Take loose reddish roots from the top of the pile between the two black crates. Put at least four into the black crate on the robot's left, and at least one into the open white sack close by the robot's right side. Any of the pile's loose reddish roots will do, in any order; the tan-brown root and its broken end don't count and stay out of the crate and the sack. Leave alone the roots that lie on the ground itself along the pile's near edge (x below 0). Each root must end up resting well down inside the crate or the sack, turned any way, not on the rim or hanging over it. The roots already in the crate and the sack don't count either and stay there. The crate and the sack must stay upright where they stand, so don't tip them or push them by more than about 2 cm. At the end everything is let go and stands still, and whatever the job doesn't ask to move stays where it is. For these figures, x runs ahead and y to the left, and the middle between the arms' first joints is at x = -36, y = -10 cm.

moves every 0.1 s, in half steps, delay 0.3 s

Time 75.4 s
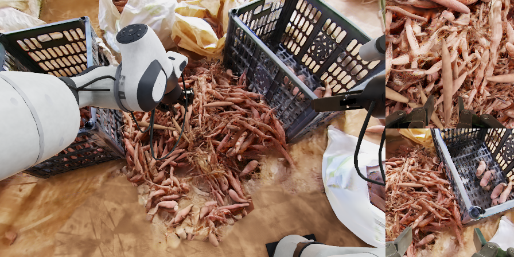C565 R573606320490588547598502518088e582559168 L483664347522597506596477518037e432543244

L503518480
L501514480
L497510479
L495504481
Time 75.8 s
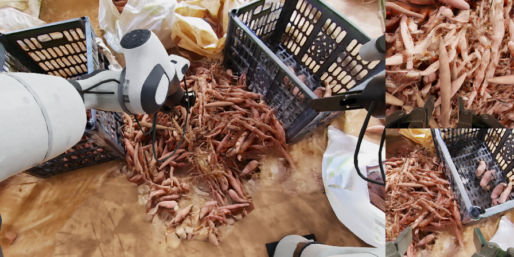C565 R573606320490588547598502518088e582559168 L484667347523597506595476518037e432544246

L493500481
L493498481
L493498481
L493498481
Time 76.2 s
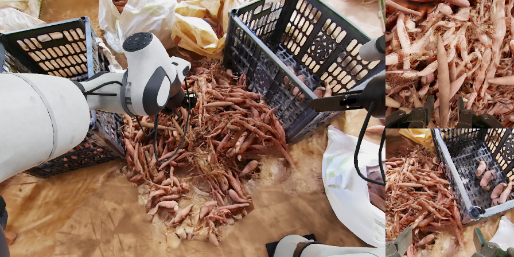C565 R573606320490588547598502518088e582559168 L485668347523597506595476519037e432545247

L494496483
L496492487
L498490490
L497488493
L497492495
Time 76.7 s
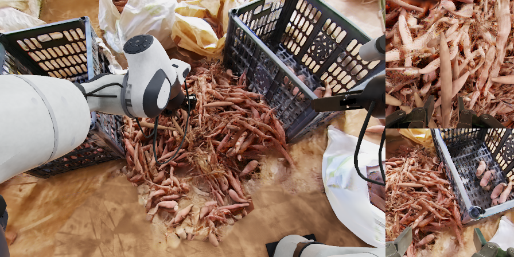C565 R573606320490588547598502518088e582559168 L485669346522597505595477519037e432545247

L498496500
hold
L500504502
L500504502
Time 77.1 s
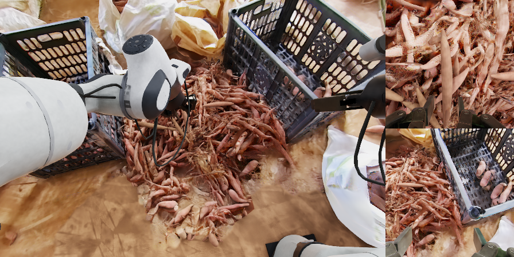C565 R573606320490588547598502518088e582559168 L484668344522597506595477519037e432544245

L500504502
L500504502
L500504502
L500504502
L500504502
L502504502
L502504502
L502504502
L504504503
L504502503
L504502503
L504500503
L503498505
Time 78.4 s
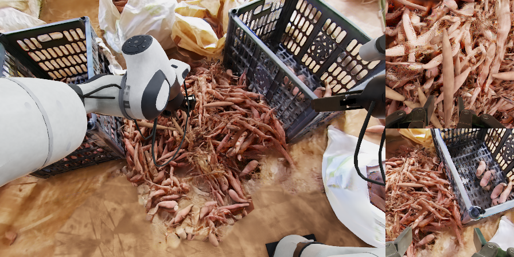C565 R573606320490588547598502518088e582559168 L484668344522597506595478520037e432544245

L503498505
L501498504
hold
hold
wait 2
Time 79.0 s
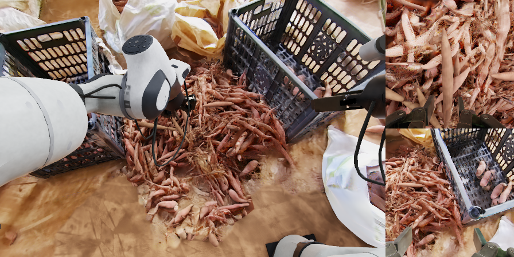C565 R573606320490588547598502518088e582559168 L484668344522597506595477519037e432544245

hold
L504508513
L510516526500498500500
L510520526
L509522520
L508520511
L507516507
L505512505
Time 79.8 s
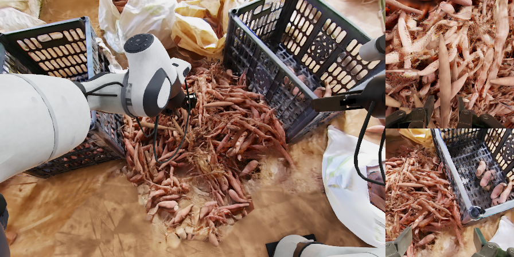C565 R573606320490588547598502518088e582559168 L485669347523597506595477519037e432545247

L505510505
L507510505
L507512505
L509514505
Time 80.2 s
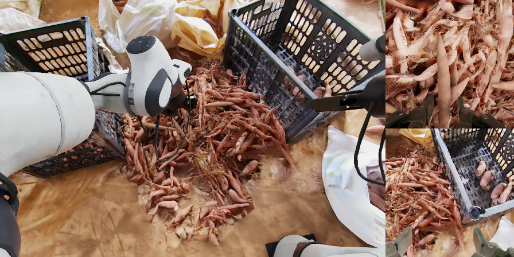C565 R573606320490588547598502518088e582559168 L485672348523597505595477520037e432547250

L509514507
L509514507504498501472
L507516507504498501472
L505520505502498502473
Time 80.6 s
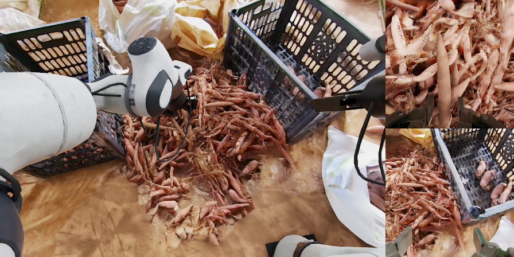C565 R573606320490588547598502518088e582559168 L486673347523597504595477520037e432548251

L502528502502496502484
L504532501502496502483
L504532501502496500483
L502532500502498500483
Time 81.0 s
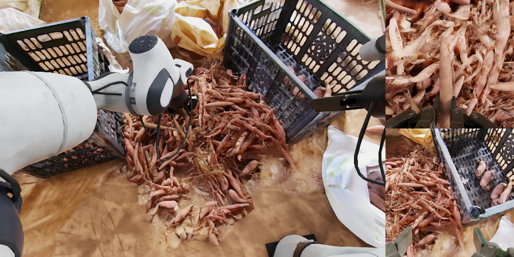C565 R573606320490588547598502518088e582559168 L487672348523597505595477519017e432548250

L502532500
L502532500
L502532500
L502532500
L502532500
L502532500
L494502497
L487474492
L470434487
L454394483
L436360478
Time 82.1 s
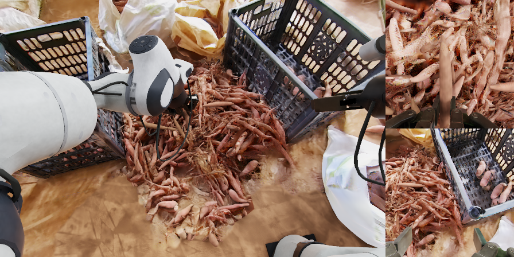C565 R573606320490588547598502518088e582559168 L486672348523597505595477520017e432547250

L425342477
L417340475
L413348475
L418362478
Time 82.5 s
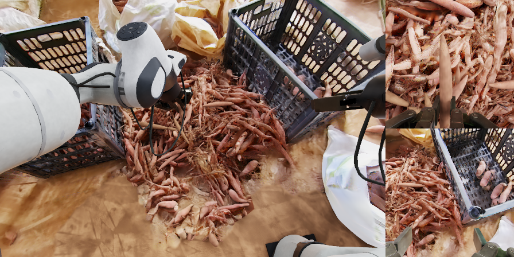C565 R573606320490588547598502518088e582559168 L480661349522597505595478521017e431544245

L422374482
L452414485
L478448487
L498478486
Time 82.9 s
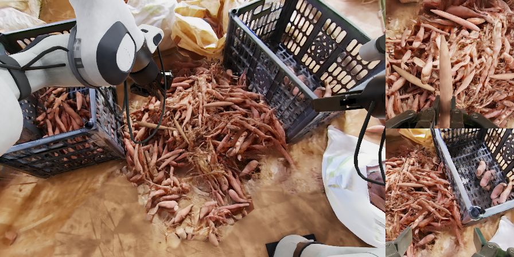C565 R573606320490588547598502518088e582559168 L467640348521598506595479521017e428538234

L508492485
L508492487
L508492487
L506494489
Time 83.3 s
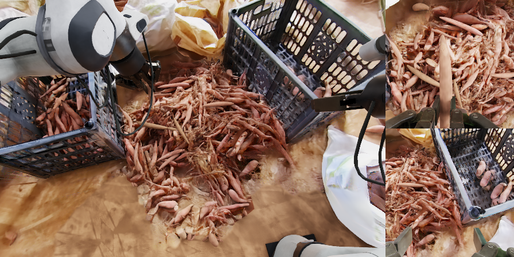C565 R573606320490588547598502518088e582559168 L461632348520598506595479522017e428536229

L502494488
L499494490
L498494490
L499496494
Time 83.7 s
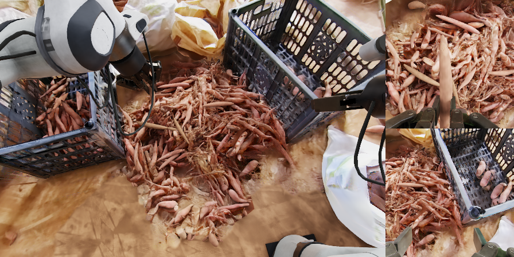C565 R573606320490588547598502518088e582559168 L463632347523597505595477520017e428536229

L499498496
hold
hold
L501504504
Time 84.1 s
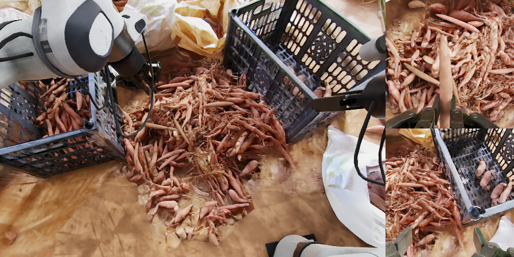C565 R573606320490588547598502518088e582559168 L462631346523597506595477520017e428535228

L501502504
L501502504
L501502504
L501502504
L501502504
L501502504
L501502504
L501502504
L501502504
L501502504
L472484512500498502490
L442466520499496504490
L419452526497494506490
L407442527497496506490
L403442526497496508490
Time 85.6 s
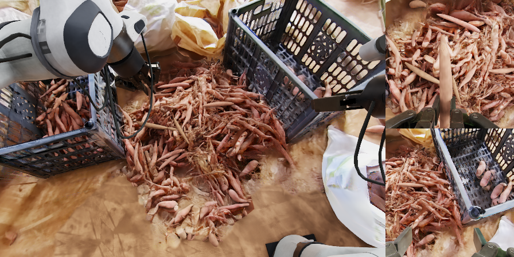C565 R573606320490588547598502518088e582559168 L461631346522597506595477521017e428535227

L424458519497498510490
L425466517494498511490
L422468519494498511490
L409468525494496511490
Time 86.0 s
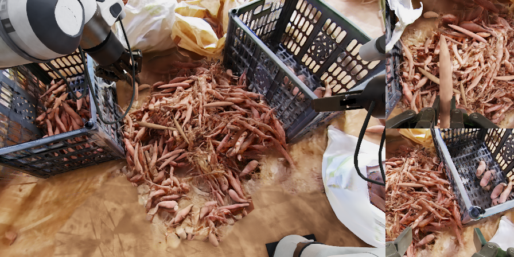C565 R573606320490588547598502518088e582559168 L450623350522597507594477524017e426535227

L422474525495496509490
L415478526494496511490
L411480527494496511490
L403480528494496513490
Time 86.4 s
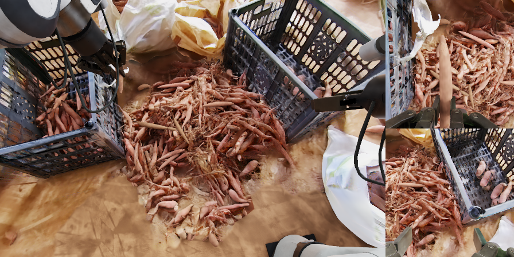C565 R573606320490588547598502518088e582559168 L440618352519598507594480527017e425536228

L418482524494496511490
L413486526494496511490
L409488527492496511490
L399488529492494513490
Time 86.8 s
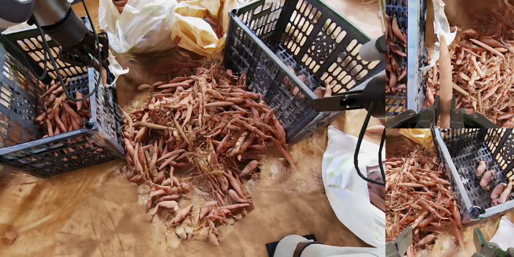C565 R573606320490588547598502518088e582559168 L429615355516599506594483530017e423537231

L413490526494496511490
L409496527494496511490
L407502525494496511490
L397504527492494513490
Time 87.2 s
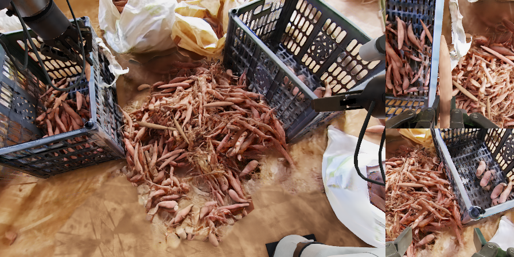C565 R573606320490588547598502518088e582559168 L418613358513599505593486533017e420538235

L414504522492494511490
L416520522494494511490
L416534522494496511490
L410546523494496511490
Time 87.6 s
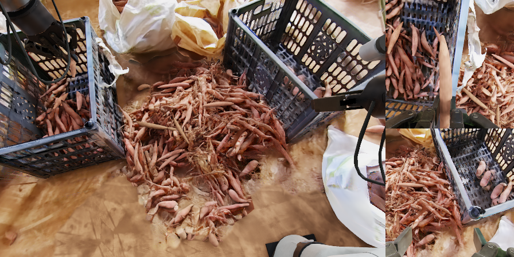C565 R573606320490588547598502518088e582559168 L406613361509599505593490536017e418541240

L424538521494496511490
L434550523497496510490
L442562522498496512490
L444576520498496512490
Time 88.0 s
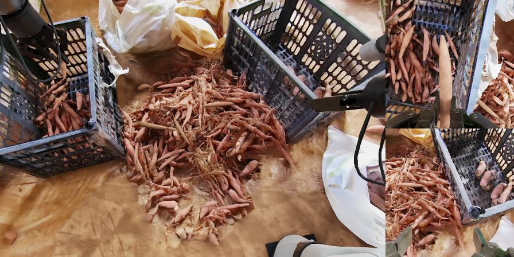C565 R573606320490588547598502518088e582559168 L397618363507600502592493539017e415544244

L454564513499496510490
L463572507499496510490
L469578504499498510490
L472586500499498510490
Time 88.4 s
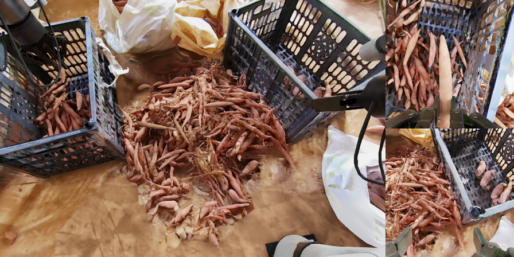C565 R573606320490588547598502518088e582559168 L390627366505600501591495541017e413547249

L476570496499498508490
L478574497499496508490
L480578497499498508490
L480588497499498508490
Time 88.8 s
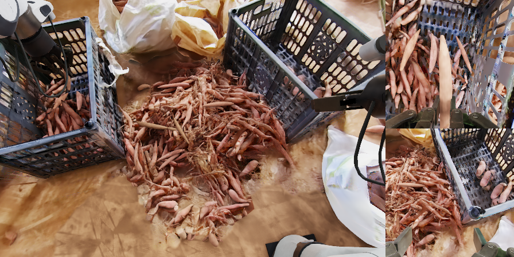C565 R573606320490588547598502518088e582559168 L388639367504600501591496542017e412549251

L482572495499498508490
L482576495499498506490
L484580498501498506490
L484588498501498508490
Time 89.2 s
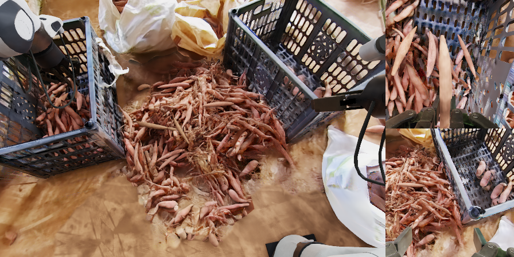C565 R573606320490588547598502518088e582559168 L388651367503600501591497542017e411551254

L484572498499498508490
L486576498499498508490
L486578500499498506490
L486580500501498506490
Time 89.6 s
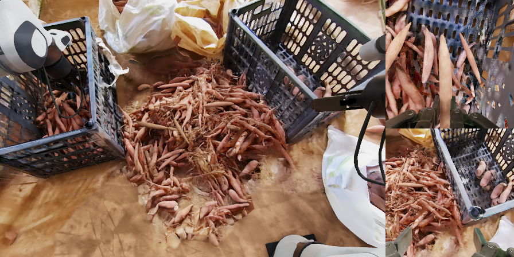C565 R573606320490588547598502518088e582559168 L387663367503600501591497542017e410554256

L486572498499498508490
L488564498499498508490
L488552500499498508490
L488542500501498508490
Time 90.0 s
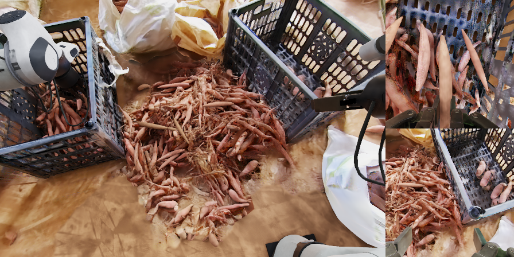C565 R573606320490588547598502518088e582559168 L387674367503600501591497542017e409558260

L488536500501498506490
L488530500499498506490
L490524499499498506490
L490522501499498506490
